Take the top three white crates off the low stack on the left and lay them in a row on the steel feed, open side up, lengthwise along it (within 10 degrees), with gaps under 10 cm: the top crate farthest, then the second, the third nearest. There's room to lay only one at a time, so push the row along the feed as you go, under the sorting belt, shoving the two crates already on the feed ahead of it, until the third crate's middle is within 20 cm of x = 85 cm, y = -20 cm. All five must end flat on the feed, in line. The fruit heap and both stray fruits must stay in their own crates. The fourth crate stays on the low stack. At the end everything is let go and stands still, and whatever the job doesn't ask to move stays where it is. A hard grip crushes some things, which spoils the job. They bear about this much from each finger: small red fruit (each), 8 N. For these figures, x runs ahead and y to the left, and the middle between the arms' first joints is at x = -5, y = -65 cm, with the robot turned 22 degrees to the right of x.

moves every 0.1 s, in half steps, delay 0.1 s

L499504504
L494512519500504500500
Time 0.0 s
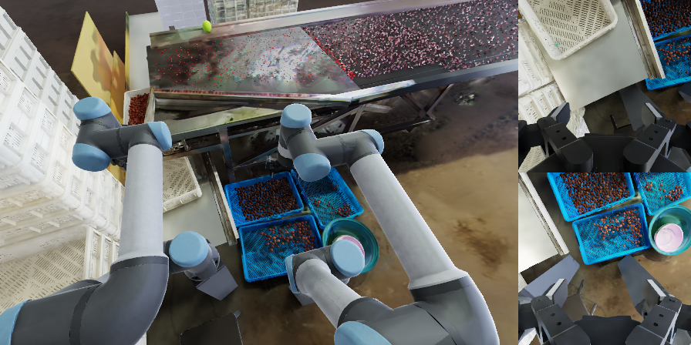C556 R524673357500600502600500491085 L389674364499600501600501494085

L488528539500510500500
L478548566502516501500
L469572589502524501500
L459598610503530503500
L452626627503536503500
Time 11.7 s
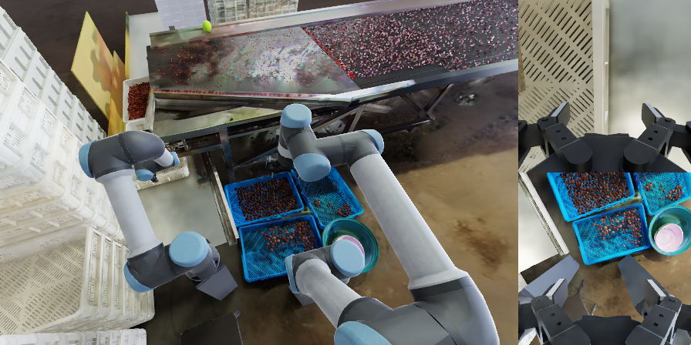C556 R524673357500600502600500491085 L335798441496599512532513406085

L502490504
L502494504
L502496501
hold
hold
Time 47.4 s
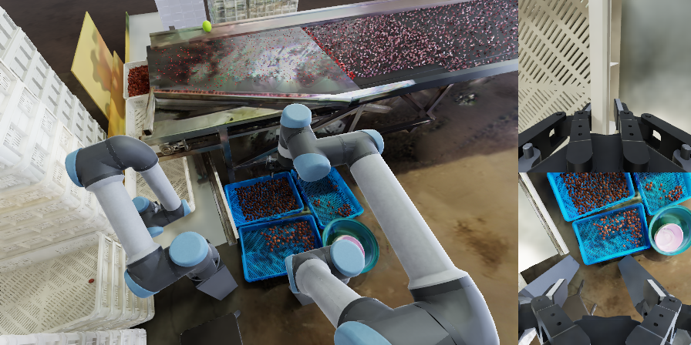C556 R524673357500600502600500491085 L357804376492597523531524408019

L485506555
L485506555
L487504549
L487504549
L487504549
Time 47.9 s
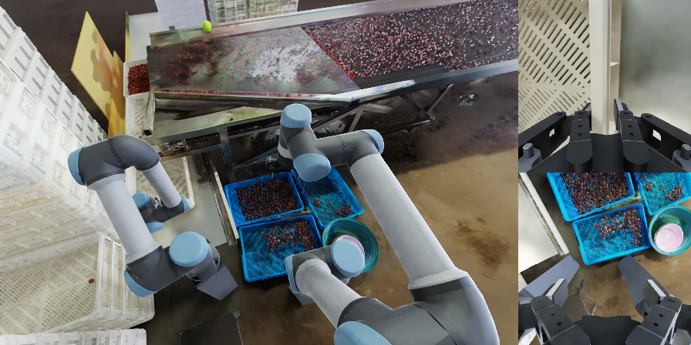C556 R524673357500600502600500491085 L354805383491597523531525408019

L486504551
L486504554
L485504555504500501490
L485502555
L485502555
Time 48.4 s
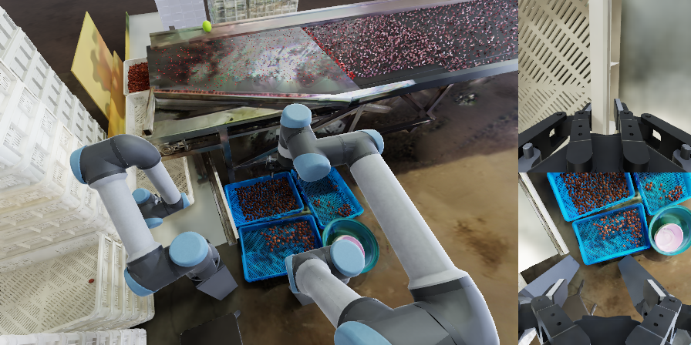C556 R524673357500600502600500491085 L352806389491597524531525408019

L487502549
L487500549
L487498549
L486498554
L485498555
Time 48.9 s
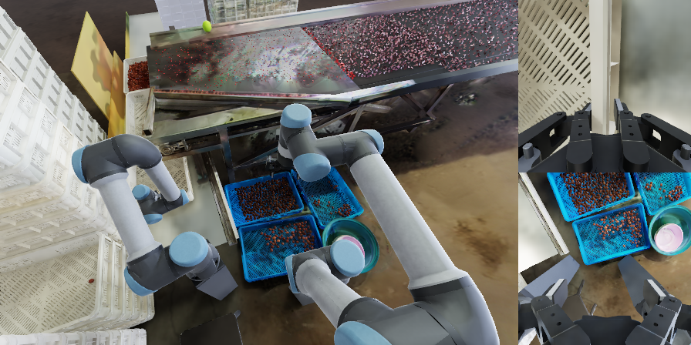C556 R524673357500600502600500491085 L350807395491597524531526409019

L486496556
L485496558
L485496558
L487496549
L487496549
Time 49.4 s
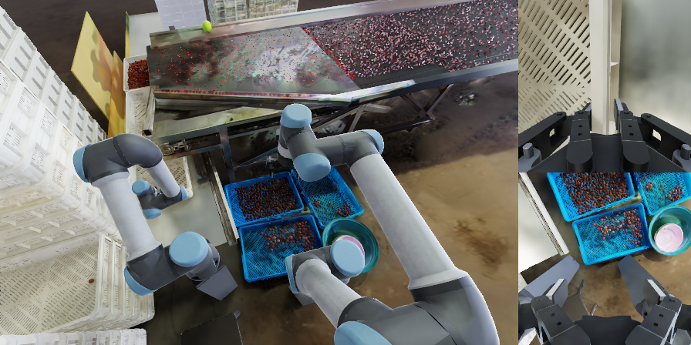C556 R524673357500600502600500491085 L348807402491597524531526409019

L487496549
L486496554
L485496555
L483496557
L485496558
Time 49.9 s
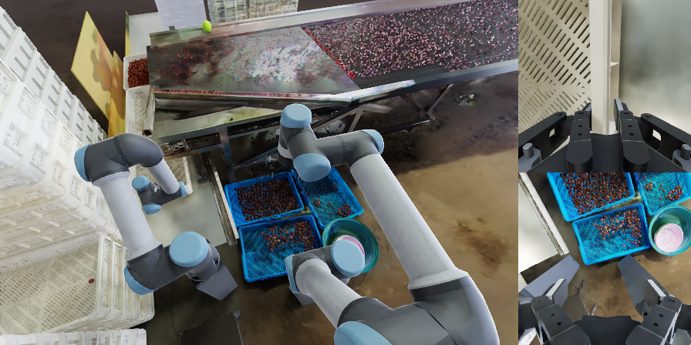C556 R524673357500600502600500491085 L346807408491597524531526409019

L485496558
L487496549
L487494549
L487494549
L486494554
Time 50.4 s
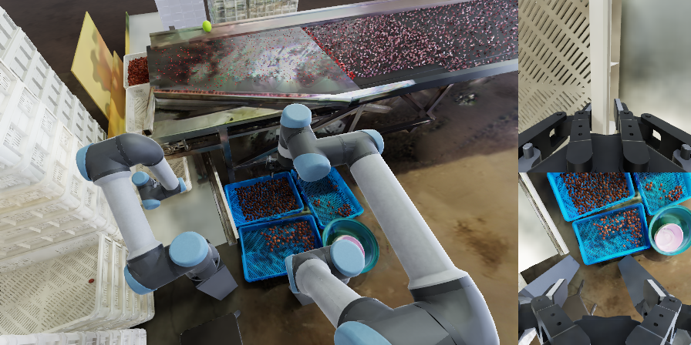C556 R524673357500600502600500491085 L344807415491597524531526409019

L486494556
L485496558
L485496558
L485496558
L488494548
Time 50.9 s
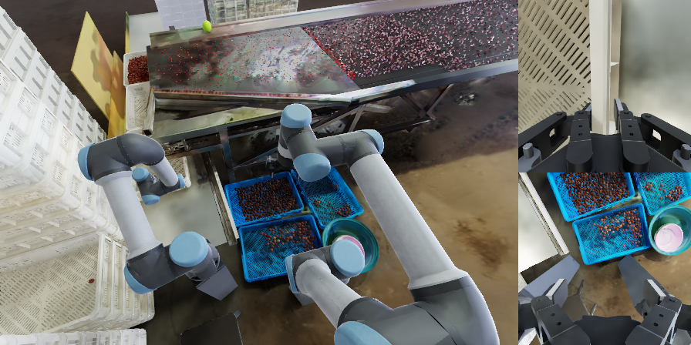C556 R524673357500600502600500491085 L341807421491597524531526409019

L490494549
L489494551
L487494552
L486494556
L485494558
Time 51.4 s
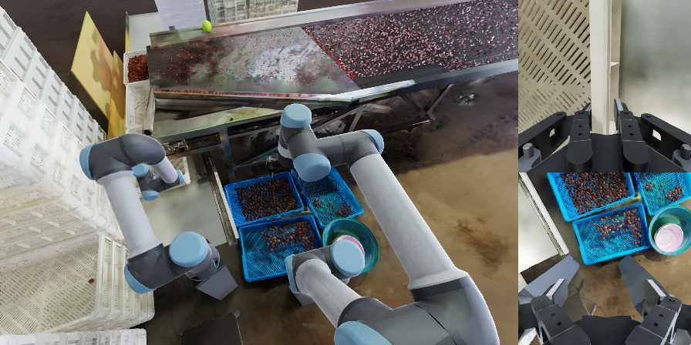C556 R524673357500600502600500491085 L339807427491597524531526409019

L485494558
L485494558
L489494551
L489494551
L489494551
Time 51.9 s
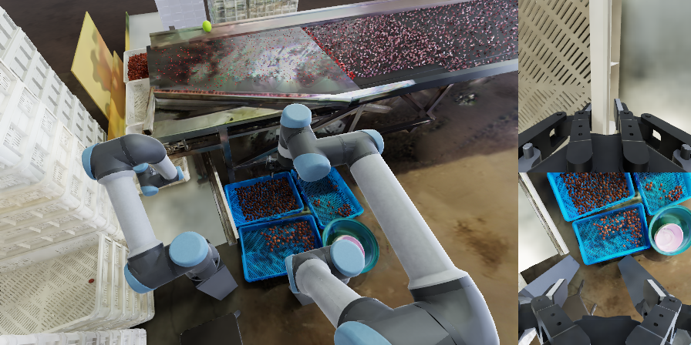C556 R524673357500600502600500491085 L337807434491597524531526409019

L487494552
L486494556
L486494556
L486494559
L486494559
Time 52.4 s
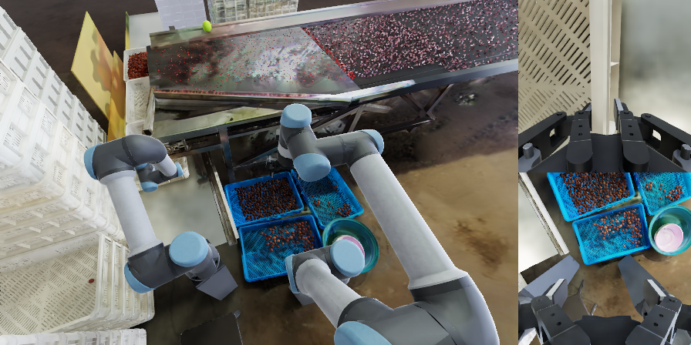C556 R524673357500600502600500491085 L335808441491597524531526409019

L489494551
L497494529502500501540
L502494507502500501540
L507494498502500501540
L508482494502502501540
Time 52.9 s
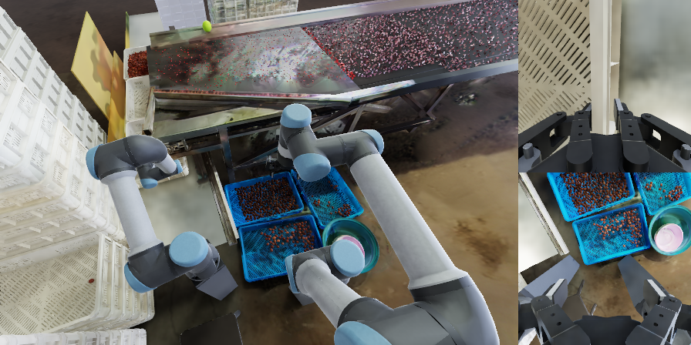C556 R524673357500600502600500491085 L333808445491597525531526409022

L506470492502502501540
L508462491500500500540
L508454491500500500531
L506452490500500500526
L508450488500500500521
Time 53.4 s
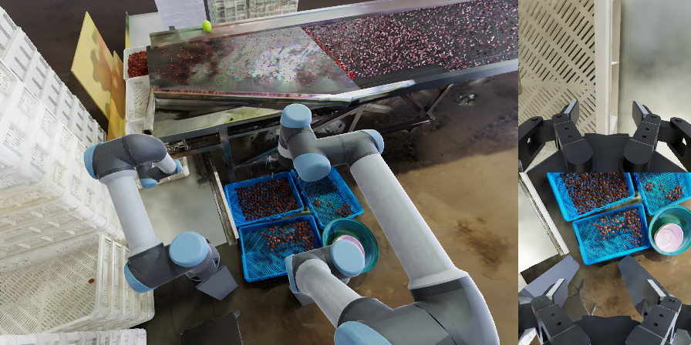C556 R524673357500600502600500491085 L334804444491596525531527409069

L508450488500500500510
L509450487
L506462490
L505474491
L505484494
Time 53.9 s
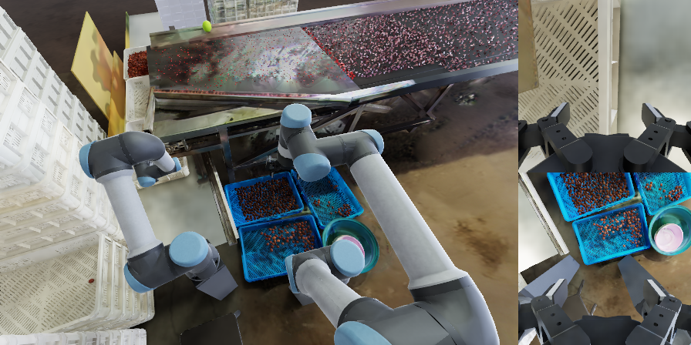C556 R524673357500600502600500491085 L335797443491596526530527409085

L504490495
L504494495
L503496497
hold
hold
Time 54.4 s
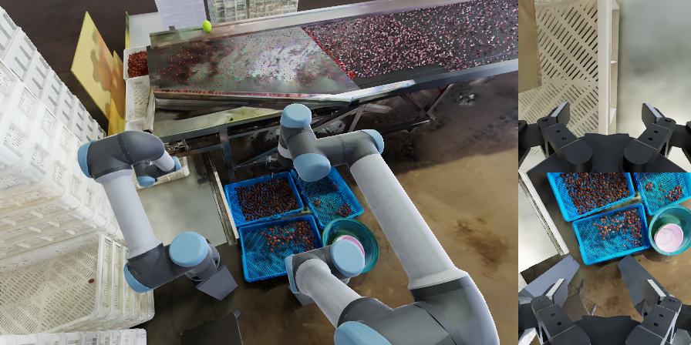C556 R524673357500600502600500491085 L335795442491596525531527409085

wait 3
L493500489500496500500
L476492451500482500500
L451480390498462499500
L427466317497438500500
L412450242497416500500
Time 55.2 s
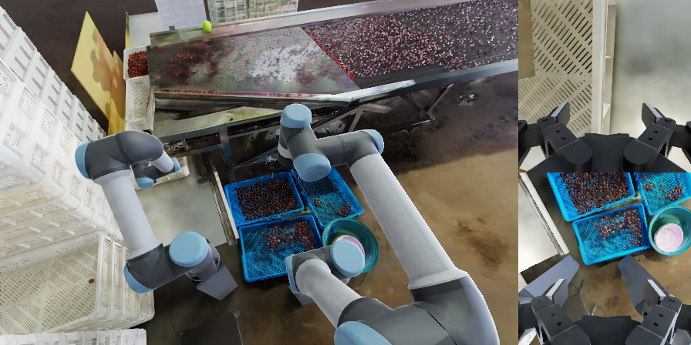C556 R524673357500600502600500491085 L333794436490596524537526411085

L427458278499428502500
L432448227499412502500
L455460294500434503500
L461448236500416503500
L475460295500436503500
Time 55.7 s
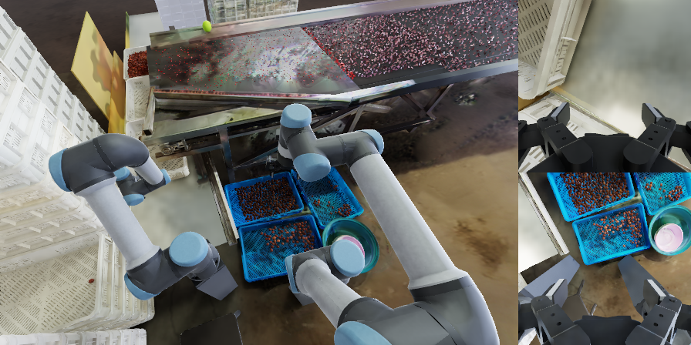C556 R524673357500600502600500491085 L322788401481597517568526432085

L487446231502416504500
L494458290502436504500
L512446232500416506500
L514458292502436504500
L536446242502418507500
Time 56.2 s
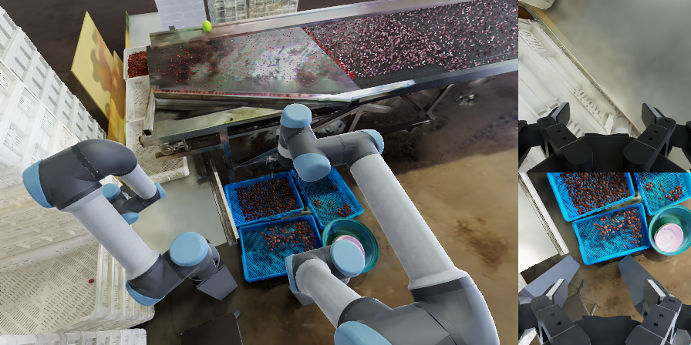C556 R524673357500600502600500491085 L321781366474596509589527462085

L532458302502438504500
L554450263502424507500
L576444244502416510500
L565454293502432507500
L578454294502430510500
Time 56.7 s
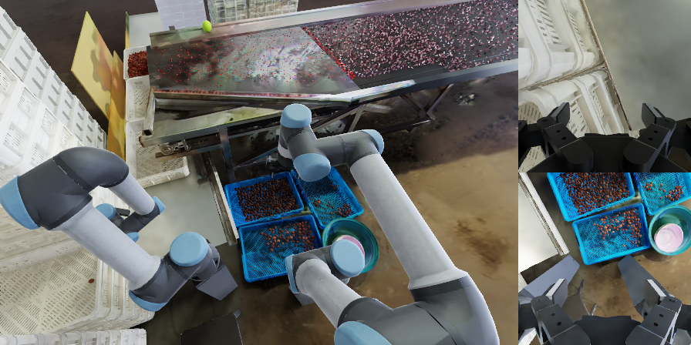C556 R524673357500600502600500491085 L327773331470595498595530498085

L576458321502438510500
L566466354502450507500
L548476397500464506500
L530484437500478503500
L516492466500488503500
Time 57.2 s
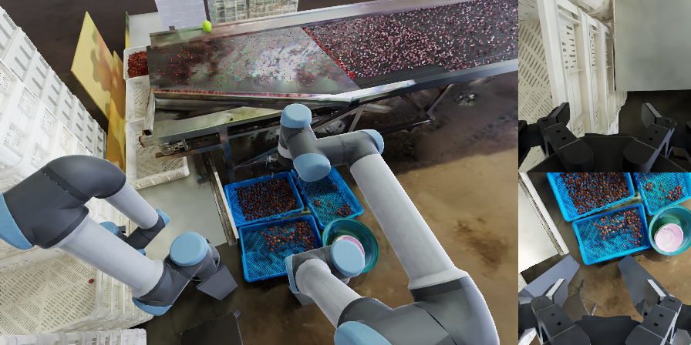C556 R524673357500600502600500491085 L338767306468594490590534527085

L507496482502494501500
L502498491
L501498496
hold
hold
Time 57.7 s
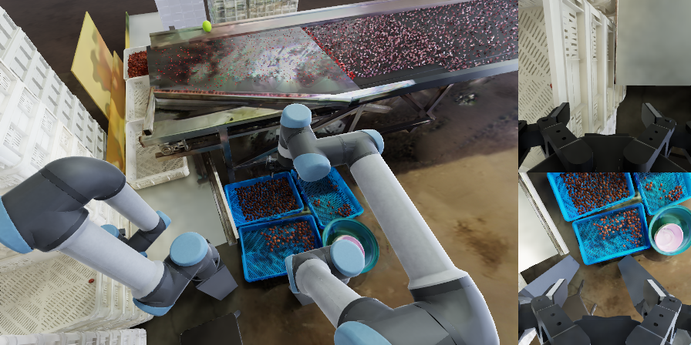C556 R524673357500600502600500491085 L339767304468594489589534530085

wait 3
L488502498500500497500
L477504493501500496500
L465504491501500493500
L458504491502500491500
L454504490502500491500
L452504488503500490500
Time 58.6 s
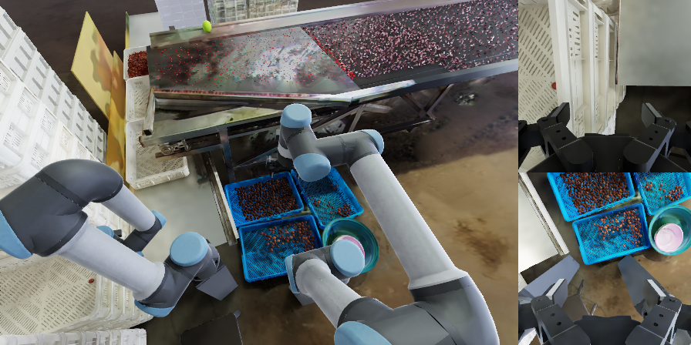C556 R524673357500600502600500491085 L336767303470595490590532530085

L452504488503500490500
L461502490502500491500
L461506490502500491500
L461508490502500491500
L459512489502500491500
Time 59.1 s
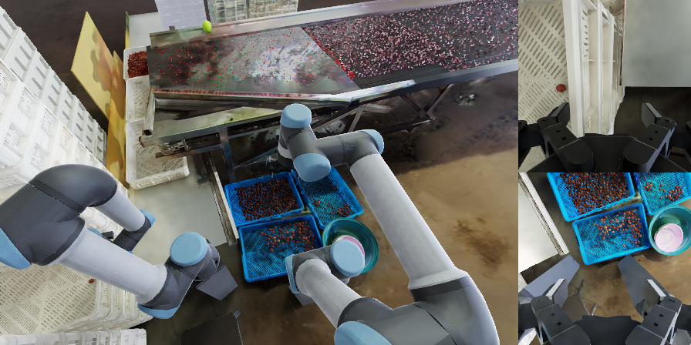C556 R524673357500600502600500491085 L329768301475596491591527531085

L458516488503500490500
L458518488503500490500
L456520487503500490500
L462516489503500490500
L468524491502500491466
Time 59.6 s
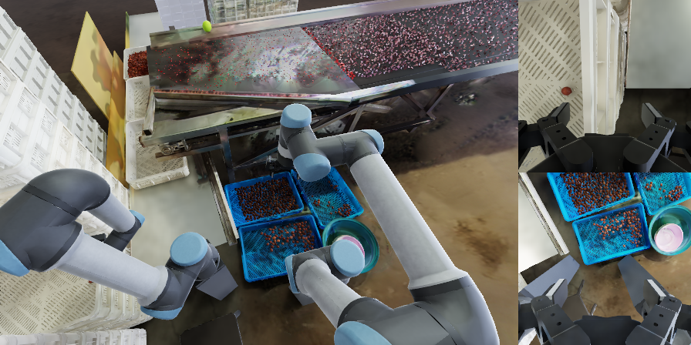C556 R524673357500600502600500491085 L323770299479598493592522532085

L475532492502500491466
L480540493502500491466
L482546493502500491490
L482548493502500491478
L484550494502502491491
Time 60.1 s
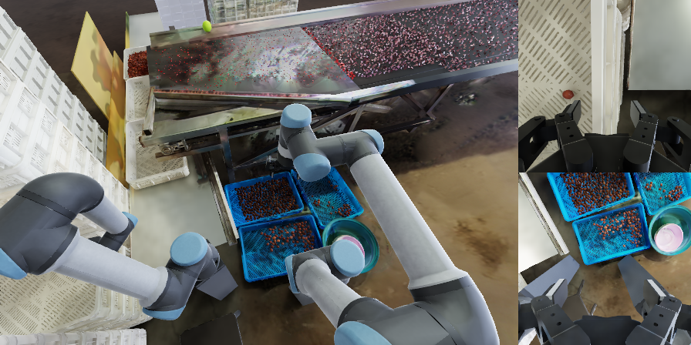C556 R524673357500600502600500491085 L319774298483598494593518533055

L484550494502502491500
L487540497501502493500
L490530497500500497460
L494520498498500499460
L497512497499500502460
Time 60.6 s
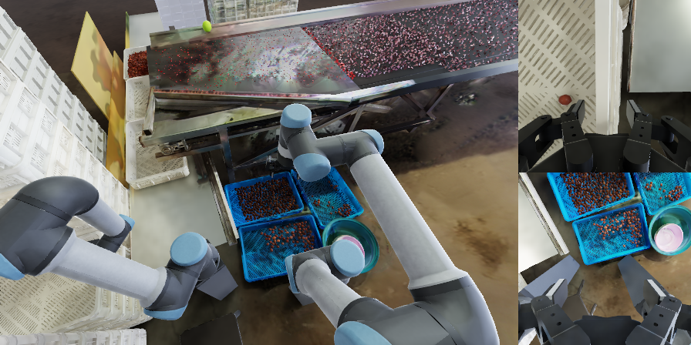C556 R524673357500600502600500491085 L317780297486599496593515532051

L498506499497500503490
L498502499497500503461
L500500500496500505475
L500486500494500513483
L500474500491500523483
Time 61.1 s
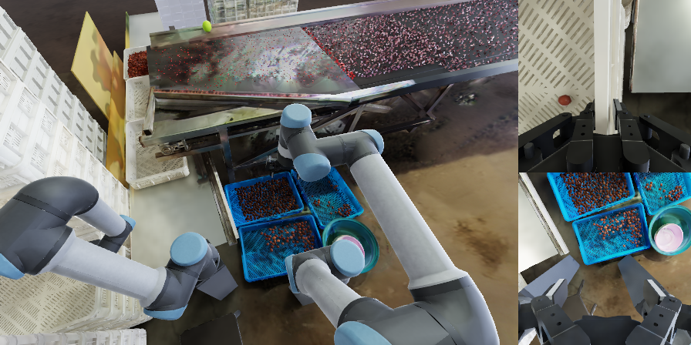C556 R524673357500600502600500491085 L316780297484599494593517532017

L500468500489500528483
L502460501493502523490
L504454501496502517490
L507448501498502512490
L507446501499502507490
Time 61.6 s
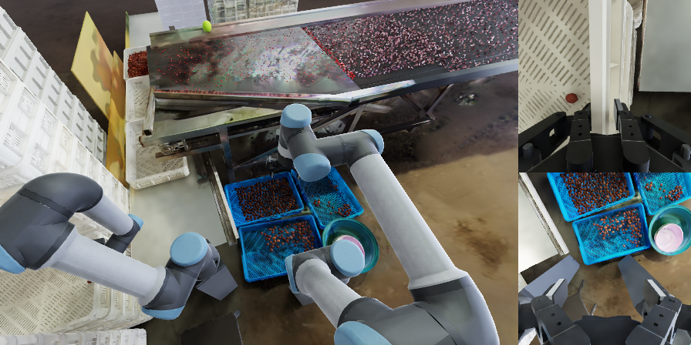C556 R524673357500600502600500491085 L317776297474596491591527531020

L509444502
L510444501
L510446501
L510450501
L507462501
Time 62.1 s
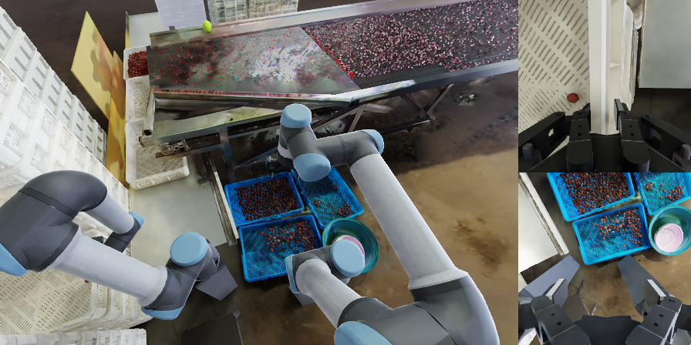C556 R524673357500600502600500491085 L319769297473596491591529531020

L503472503
L500482503
L499488502
L499490502
L499492502
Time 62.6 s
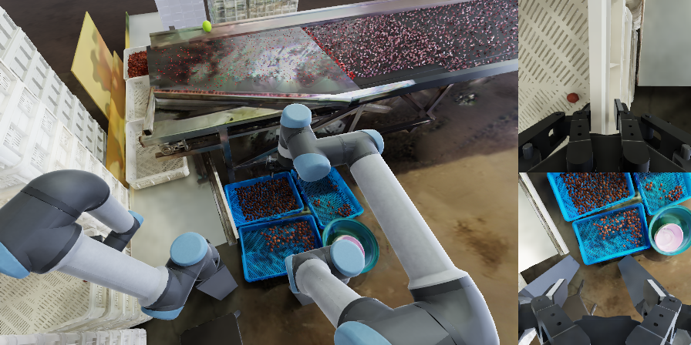C556 R524673357500600502600500491085 L320766296473596491591529531020

L499494502
L499496502
hold
hold
hold
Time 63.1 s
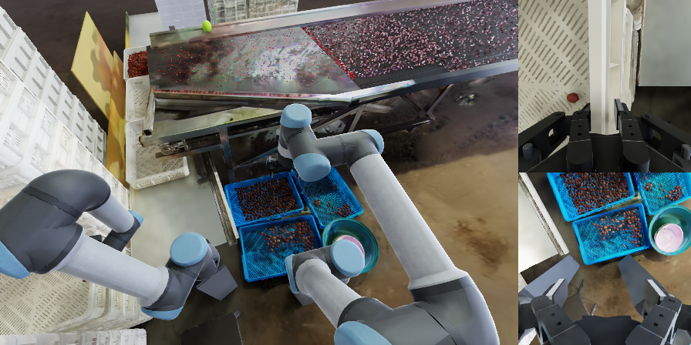C556 R524673357500600502600500491085 L320765297472596491591530531020

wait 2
L506490502500500497490
L512480505501500496490
L519470506501500493490
L522464508502500491490
L525460508502500491490
L525460508503500490490
L525458508503500490490
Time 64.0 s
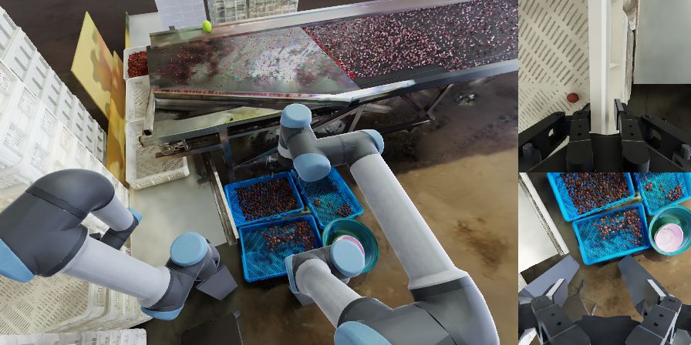C556 R524673357500600502600500491085 L322761297475596491591526531020

L525460508503500490490
L525460508504500493490
L525458508504500493490
L526458509504500493490
L526458509502500491490
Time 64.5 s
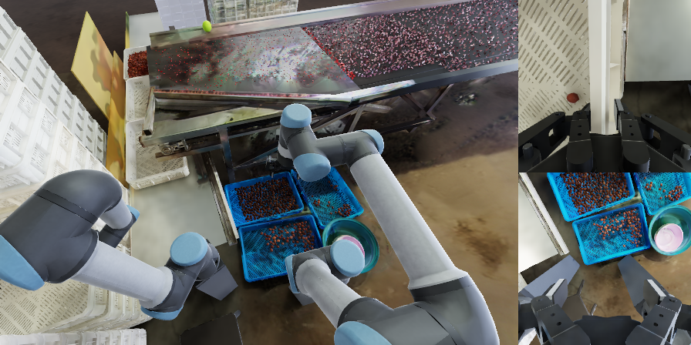C556 R524673357500600502600500491085 L326754299480598493593521531020

L526458509503500490490
L526458509503500490490
L526456509503500490490
L523458509504500493490
L523458509504500493490
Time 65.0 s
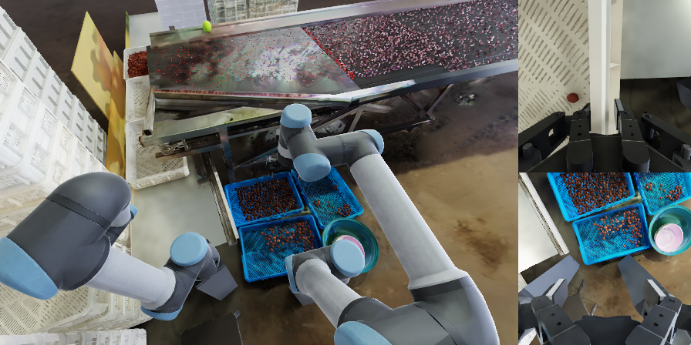C556 R524673357500600502600500491085 L330749300485599494593517531020

L522458511504500493490
L522456511505500491490
L522456511503500490490
L522454511503500490490
L522454511503500490490
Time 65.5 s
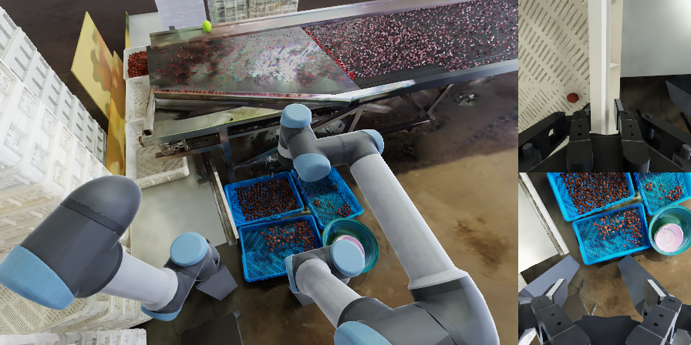C556 R524673357500600502600500491085 L334743301489599495594512532020

L522454511504500493490
L522456511504500493490
L522458511504500493490
L522458511504500493490
L522456511505500491490
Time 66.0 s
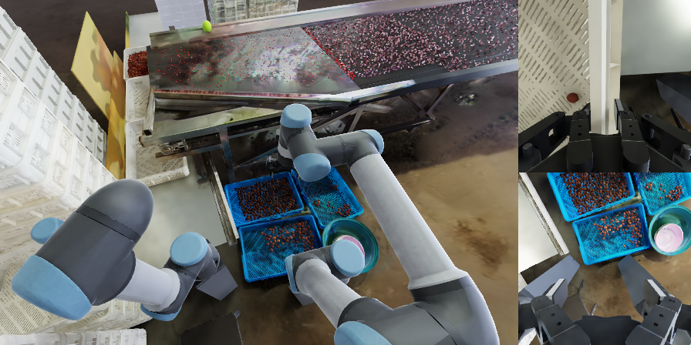C556 R524673357500600502600500491085 L338736302494600497595507532020

L522456511503500490490
L522454511503500490490
L522454511503500490490
L523454509505500491490
L522456511504500493490
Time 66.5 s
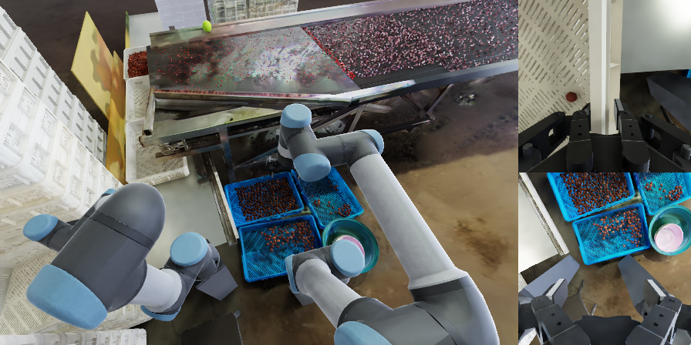C556 R524673357500600502600500491085 L341730303499600498595502532020

L522456511504500493490
L522456511504500493490
L522456511502500491490
L524456512503500490490
L525456511503500490490
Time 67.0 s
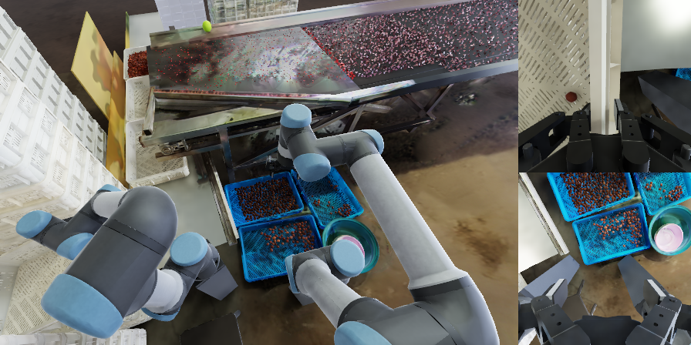C556 R524673357500600502600500491085 L345724304503600500595497532020

L525454511505500491490
L525454511505500491490
L522456511505500491490
L522456511505500491490
L522456511502500491490
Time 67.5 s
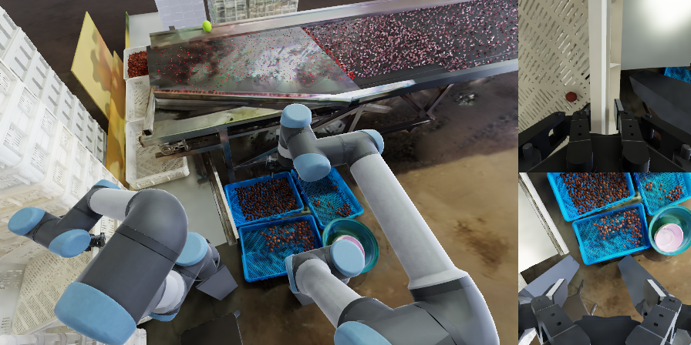C556 R524673357500600502600500491085 L349718306508600502594492532020

L524456512502500491490
L524454512502500491490
L524454512503500490490
L525454511505500491490
L525454511505500491490
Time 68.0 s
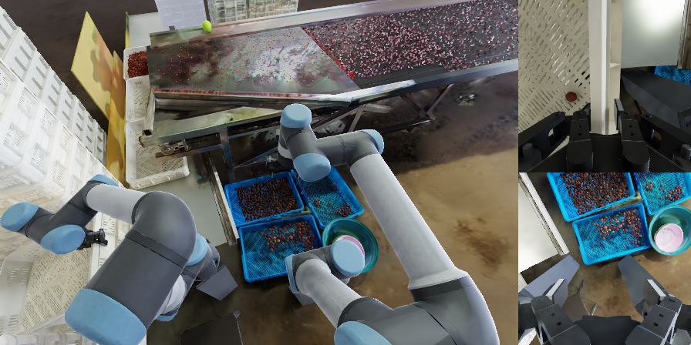C556 R524673357500600502600500491085 L353711307513599503594487532020

L523456509505500491490
L523456509505500491490
L525456511503500490490
L525456511503500490490
L525456511503500490490
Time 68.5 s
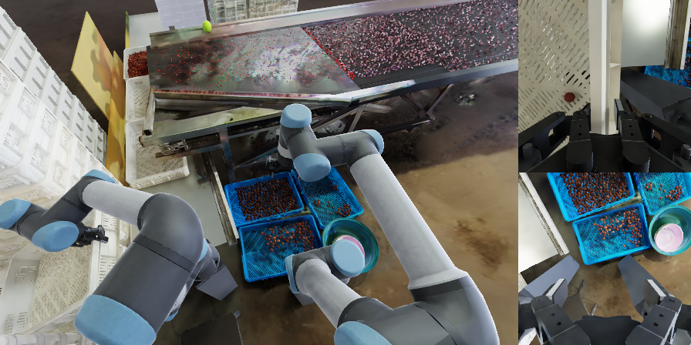C556 R524673357500600502600500491085 L356705308517598505593482532020

L525456511503500490490
L525454511503500490490
L525454511503500490490
L524456512505500491490
L525456511505500491490
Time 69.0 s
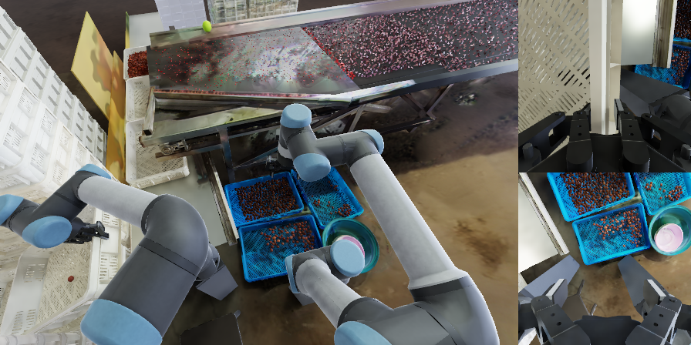C556 R524673357500600502600500491085 L360699310522597506592477531020

L525456511505500491490
L525456511503500490490
L526456509503502490490
L526456509503502490490
L528456511505502488490
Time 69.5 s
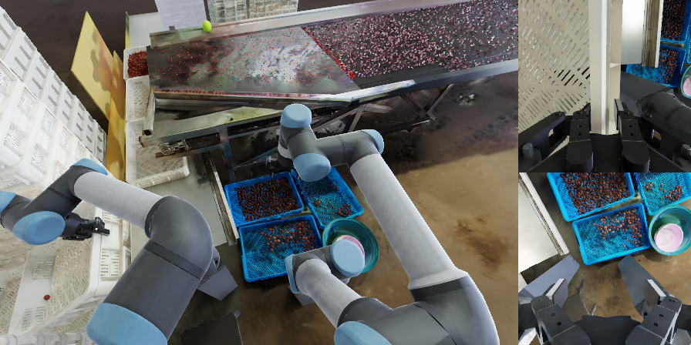C556 R524673357500600502600500491085 L364693311527596508591472531020

L528454511505502488490
L526456509505500488490
L526456509503500490490
L528456508503500490490
L528456508503502490490
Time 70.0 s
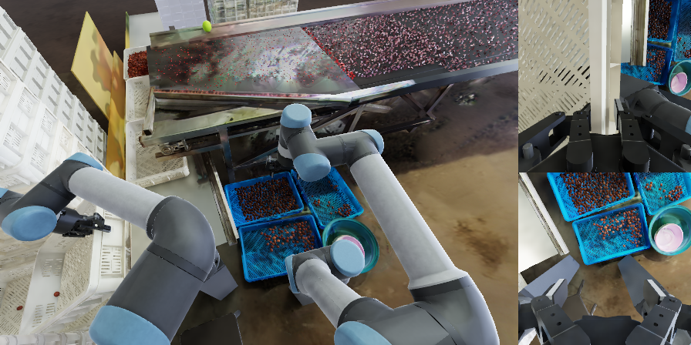C556 R524673357500600502600500491085 L368687312533594510589466530020

L528456508505502488490
L530456507505502488490
L530456507505502488490
L530456507505502488490
L528458508506502490490
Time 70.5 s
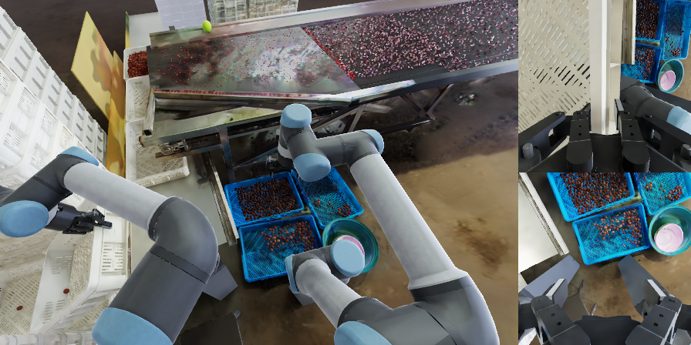C556 R524673357500600502600500491085 L372681313538592511587461529020

L529458506506502490490
L530458505505502488490
L531458503505504488490
L533458502505504488490
L533458502505504488490
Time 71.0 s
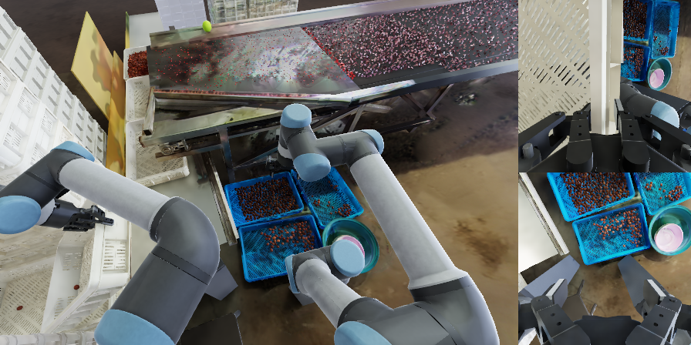C556 R524673357500600502600500491085 L377675313543589512585455527020

L533458502505504488490
L533458502505504488490
L530460502505504488490
L531460500503504487490
L533462499504504485490
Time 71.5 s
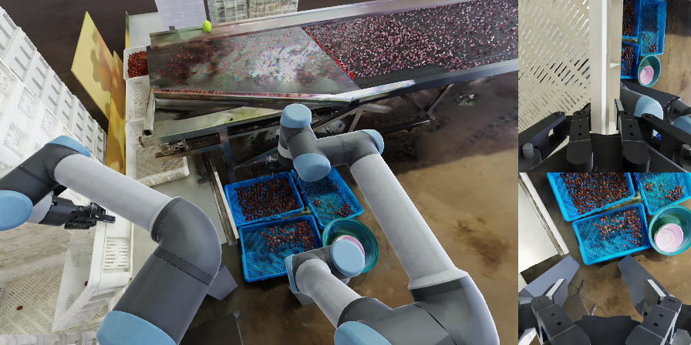C556 R524673357500600502600500491085 L382669313549586513583450524020

L535462499504506485490
L537462497504506485490
L537462497504506485490
L537462497503506487490
L537462497503508487490
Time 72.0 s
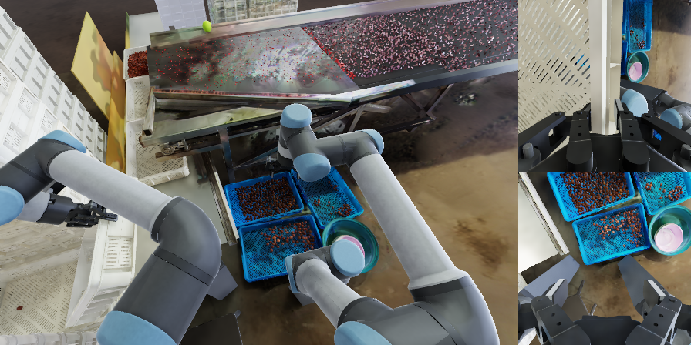C556 R524673357500600502600500491085 L387664313555582513580443521020

L534464497505506488490
L534464497505510488490
L535464499505514488490
L538464498505518488490
L540464500502522488490
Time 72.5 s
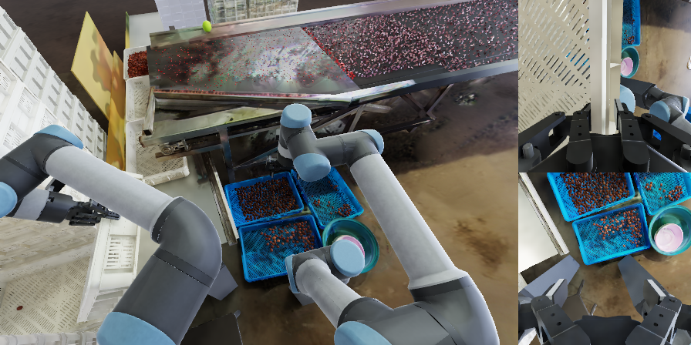C556 R524673357500600502600500491085 L392659312560579512577438517020

L537466500502522488490
L538466501502526491490
L539468504502532491490
L539468507501536493490
L532474506502530494490
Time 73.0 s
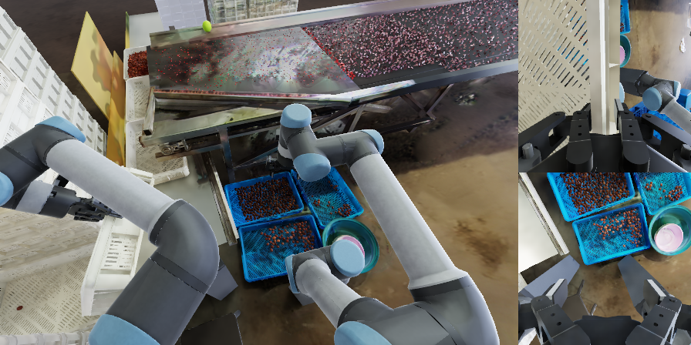C556 R524673357500600502600500491085 L398654312565576504575434506020

L530474507501534496490
L532474509501538496490
L529476509500536497490
L531474510501544498490
L532474512501548498490
